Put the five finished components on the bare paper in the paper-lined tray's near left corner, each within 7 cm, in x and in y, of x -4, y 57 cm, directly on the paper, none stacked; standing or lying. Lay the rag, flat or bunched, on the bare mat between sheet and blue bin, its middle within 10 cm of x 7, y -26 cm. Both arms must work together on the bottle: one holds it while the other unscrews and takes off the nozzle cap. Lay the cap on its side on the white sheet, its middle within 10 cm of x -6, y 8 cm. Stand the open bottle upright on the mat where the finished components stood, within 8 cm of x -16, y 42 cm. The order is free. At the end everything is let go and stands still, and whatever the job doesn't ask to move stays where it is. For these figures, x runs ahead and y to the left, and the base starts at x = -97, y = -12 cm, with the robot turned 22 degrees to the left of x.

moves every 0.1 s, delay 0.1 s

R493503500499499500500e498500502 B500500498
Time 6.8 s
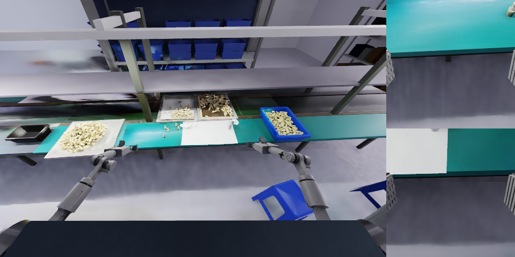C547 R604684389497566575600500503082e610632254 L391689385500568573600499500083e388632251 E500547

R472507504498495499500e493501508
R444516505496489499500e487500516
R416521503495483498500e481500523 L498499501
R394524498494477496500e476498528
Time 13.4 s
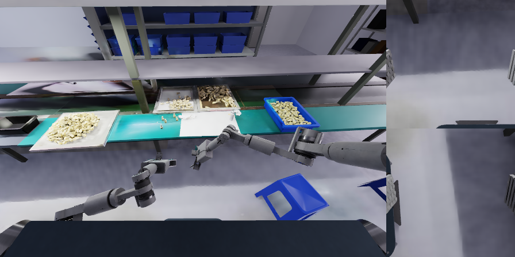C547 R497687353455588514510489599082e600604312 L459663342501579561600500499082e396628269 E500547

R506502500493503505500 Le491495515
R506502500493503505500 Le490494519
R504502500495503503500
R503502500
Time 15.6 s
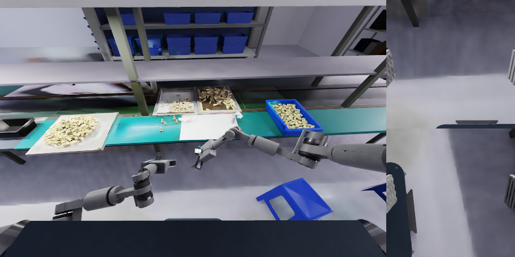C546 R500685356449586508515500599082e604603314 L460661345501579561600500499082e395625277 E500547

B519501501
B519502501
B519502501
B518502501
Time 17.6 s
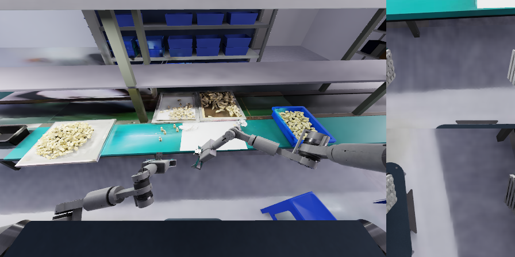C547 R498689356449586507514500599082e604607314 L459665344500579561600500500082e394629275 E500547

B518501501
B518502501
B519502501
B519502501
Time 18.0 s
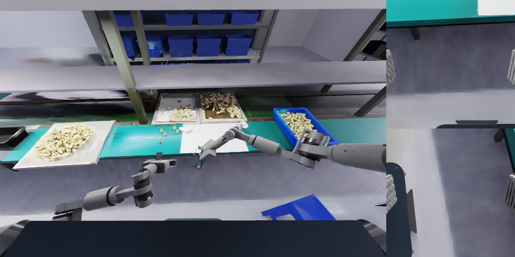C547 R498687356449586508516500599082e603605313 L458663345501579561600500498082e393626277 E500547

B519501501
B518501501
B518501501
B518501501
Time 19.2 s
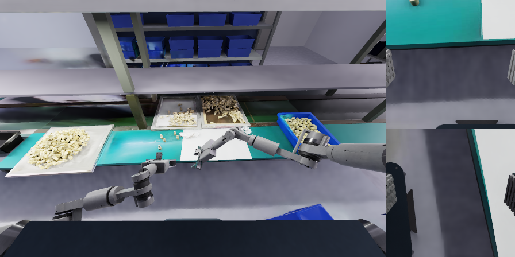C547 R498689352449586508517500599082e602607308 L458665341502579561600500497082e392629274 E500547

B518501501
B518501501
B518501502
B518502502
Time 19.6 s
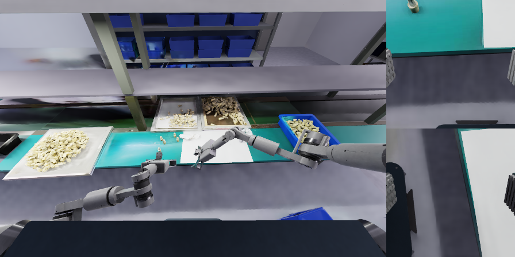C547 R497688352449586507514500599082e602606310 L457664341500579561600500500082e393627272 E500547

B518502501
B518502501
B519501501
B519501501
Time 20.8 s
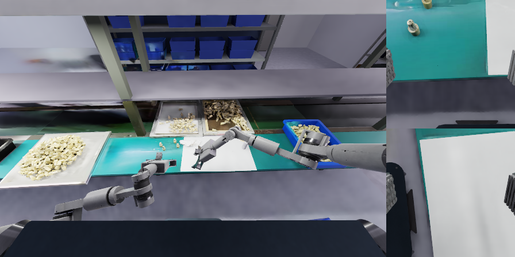C547 R499692357449586507514500599082e604610315 L459668345500579561600500499082e394631276 E500547

B518501502
B518501501
B518501501
B518501501
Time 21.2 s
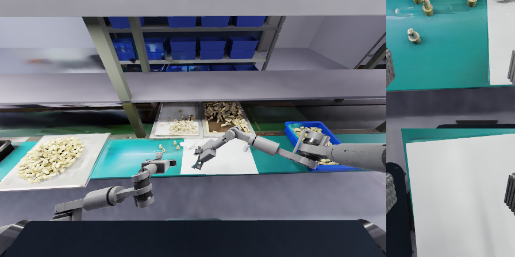C546 R499685357449586508515500599082e604603315 L459661346501579561600500499082e394625278 E500547

B519501501
B519501501
B519502501
B518502501
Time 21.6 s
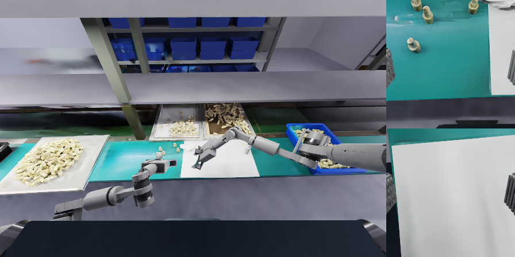C546 R496686358449586507514500599082e601604316 L456662346500579561600500500082e392625277 E500547

B518502501
B518501501
B518501501
B519501501
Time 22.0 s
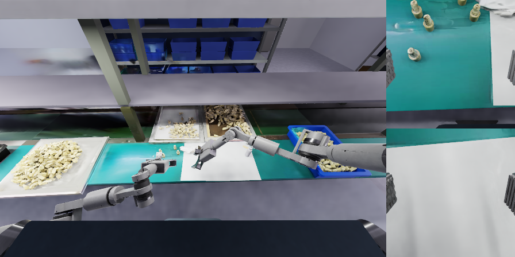C546 R499683354449586507514500599082e604601313 L459659342500579561600500500082e395623273 E500547

B519501502
B519501502
B518501501
B518502501
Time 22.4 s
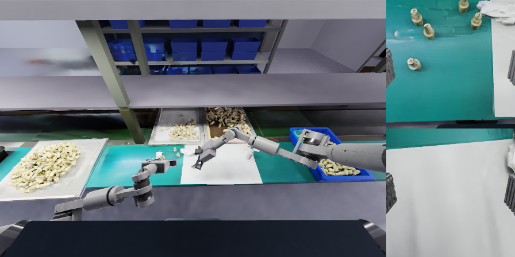C546 R501686359449586507514500599082e607604317 L461662347500579561600500500082e397625278 E500547

B518502501
B518502501
B518501501
B518501501
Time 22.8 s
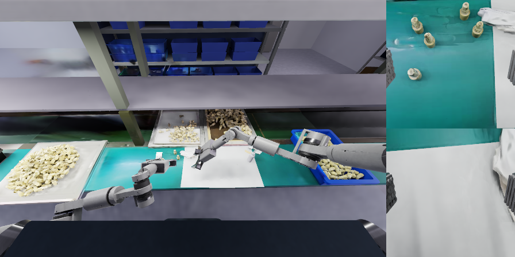C546 R501685354449586507514500599082e606603312 L461661342500579561600500500082e397624273 E500547

B519501501
B519501502
B519501501
B518501501
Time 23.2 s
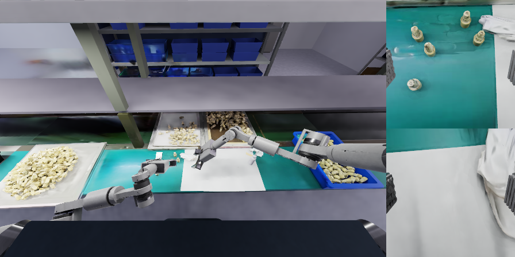C546 R500688355449586507514500599082e605606314 L460664344500579561600500500082e396628274 E500547

B518501501
B518502501
B518502502
B518502502
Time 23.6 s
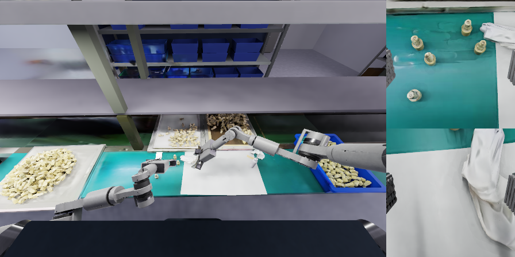C547 R500687355449586507515500599082e606605312 L461663343501579561600500499082e396627274 E500547

B518501501
B518501501
B519501501
B519501501
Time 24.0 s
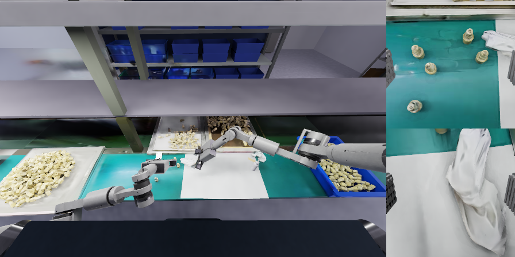C546 R497688357449586508516500599082e602606314 L457664346501579561600500498082e392627278 E500547

B519501501
B519501501
B513501501
B508501501
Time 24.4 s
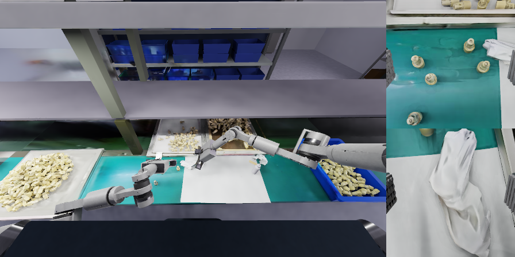C546 R502690358449586507514500599082e607608316 L462666346500579561600500500082e398629276 E500547

hold
hold
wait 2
R499506501 L493510492500500500460
R498511500 L485521484499501500460
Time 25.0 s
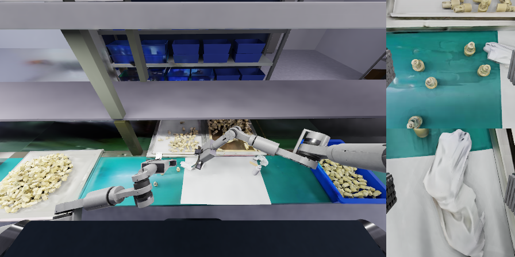C546 R502690357449586507514500599082e607608315 L462666345501579562600499500078e397629275 E500547

R500511500 L483523482498501500460
R499511500 L482523482498500500479
R498512500 L482524481
R498511499 L482523482498500501507
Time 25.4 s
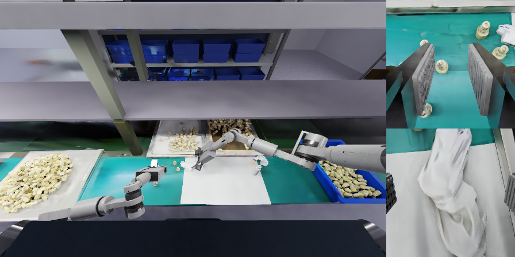C546 R502695357449586507514500599082e605609314 L455675338501580560600499499029e388630268 E500547

R498511499 L483522483
R498511500 L485520485
R499509500 L486517486498500500500
R499506500500501501500 L490512490
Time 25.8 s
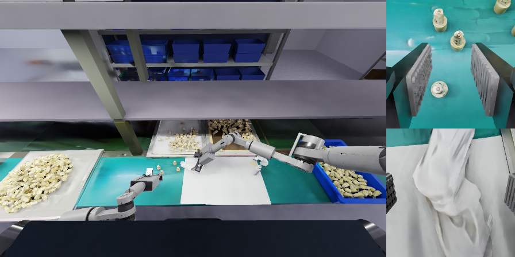C546 R501699357449586507514500599082e603610313 L449683331501581559600499499032e380629261 E500547

R499509500 L493510494
R499512499 L495510495
R498511499 L496509496
R498509500 L498508497
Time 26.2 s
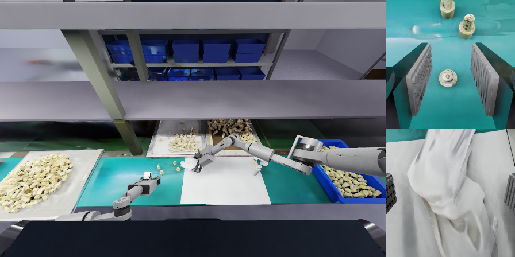C546 R501703358448585508515500599082e602612312 L447687329501582558600499499032e377628258 E500547

R499507500 L499507498
R499505500 L499506499
R499505500 L499506500
R499505500 L499506500e502502493
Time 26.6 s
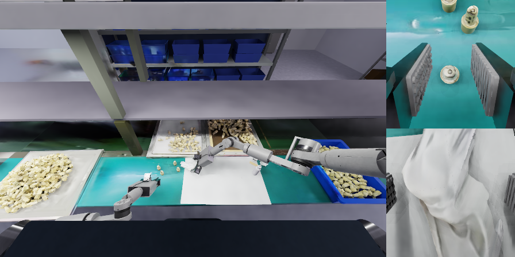C546 R500706358448585508515500599082e600612311 L446690328501582558600499499032e376628257 E500547

R499505499 L499506499e502502492
R499504500 L499505499
R500502500
hold
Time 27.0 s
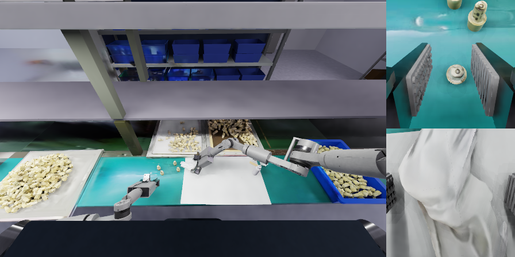C546 R500707358448585507515500599082e599613310 L445692328501582558600500499032e376628255 E500547

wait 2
R500501500500500500495 L502506498500501500507
R500501500501500500495 L505512497500501500507
R500500500501500500495 L504514497499500501506
R500500499500500500493 L502513499
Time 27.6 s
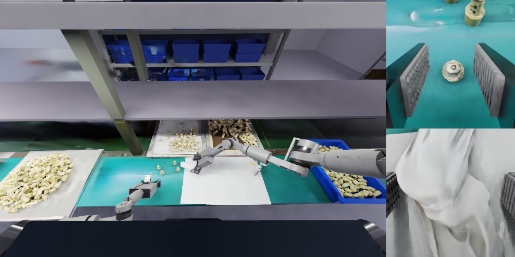C546 R500707358448585508515500599077e599613310 L446695328501582558600500499037e376628255 E500547

R500501500500500500493 L501508500
R500501500500500500493 L500506500
R500500500500500500493 L500507500
R500501500500500500493 L500507500
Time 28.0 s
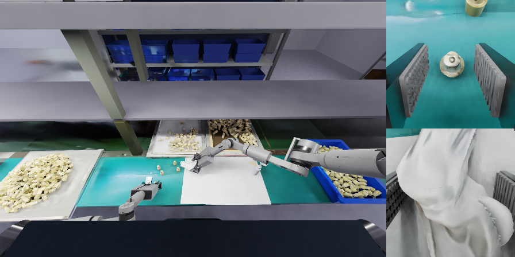C546 R500706358448585508515500599068e599613310 L446699327500582557600500499037e377628255 E500547

R499501500500500500493 L500506500
R501500500500500500493 L500505500
R502499500500500500493 L500505500
R502500499500500500495 L500505500
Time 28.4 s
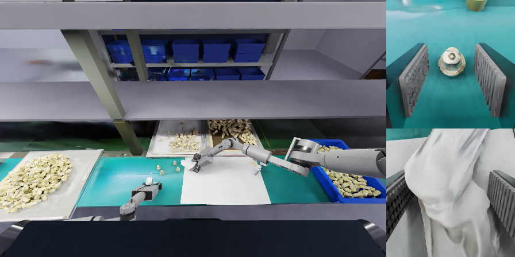C546 R499706358447585508515500599056e599613310 L446701327500582557600501499037e377628255 E500547

R500501500500500500493 L500504499
R500501500500500500493
R500500500500500500495
R501501500500500499493
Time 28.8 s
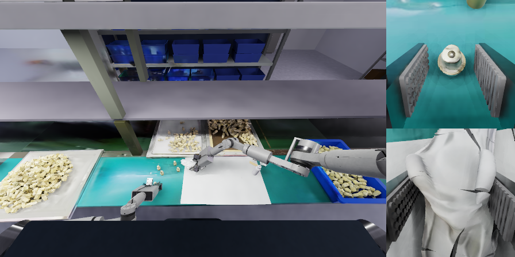C546 R499705358447584508515500599051e600613310 L446702327500582557600501499037e377628255 E500547

R500501499500500500495
R499501500500500500495
R500501500500500500507
hold
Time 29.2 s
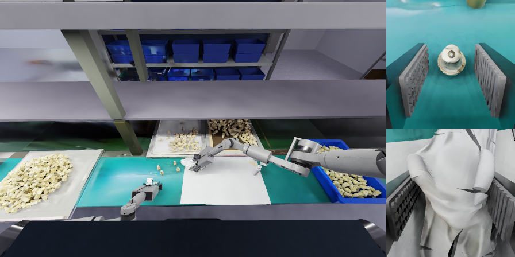C546 R499705358447584508515500599050e600613310 L446702327500582557600501499037e377628255 E500547

hold
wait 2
L500500500500500500495
L500500500500500500495
L500501500500500500495
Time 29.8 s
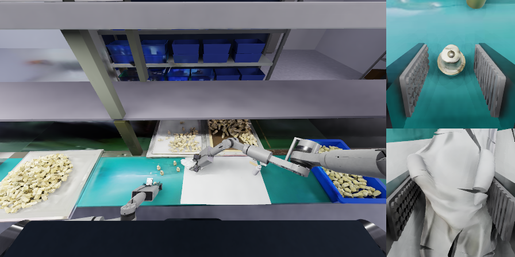C546 R499705358447584508515500599050e600613310 L446702327500582557600501499032e377628255 E500547

L500501500500500500493
L500500500500500500493
L500500500500500500493
L500500500500500500493
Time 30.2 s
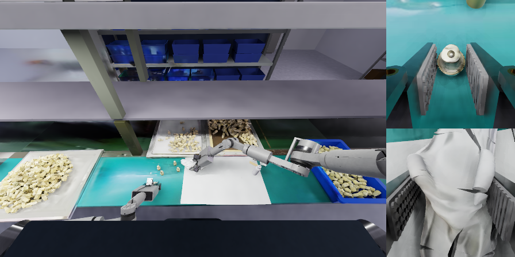C546 R499705358447584508515500599050e600613310 L446702327500582557600501499023e377628255 E500547

L500501500500500500493
L500501500500500500494
L499500500500500500495
L500500500500500500507
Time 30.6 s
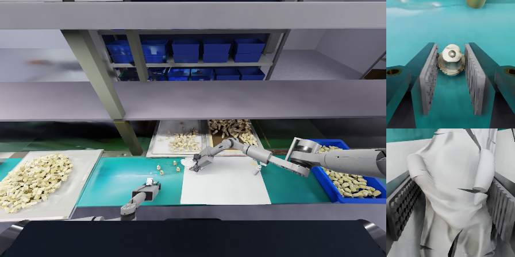C546 R499705358447584508515500599050e600613310 L446702327500582557600501499021e377628255 E500547

hold
R501493498 L500486500
R502486495 L500471501
R503486496 L501470501
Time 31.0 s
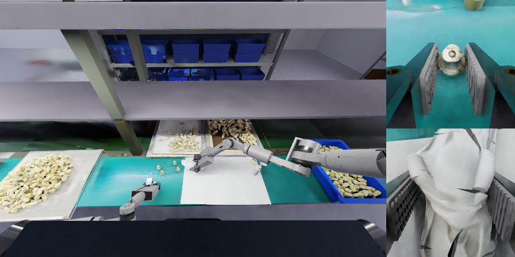C546 R500704356447585508515500599050e601613310 L446698327500582557600501499021e377628255 E500547

R504483495 L500478507
R505480492 L500484513
R505482490 L500490525
R506486489500499499500 L501496534
